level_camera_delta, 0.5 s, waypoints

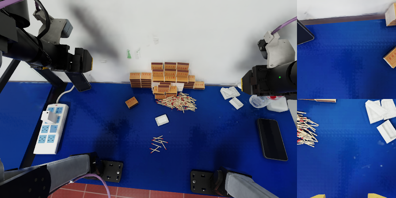R 266 351 211, -1 91 41, 100 1 -1, 24. L -246 325 286, 7 88 46, 99 0 -13, 93. Camera 628, -5 89 45, 100 5 0

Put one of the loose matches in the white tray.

R368589436478431493479
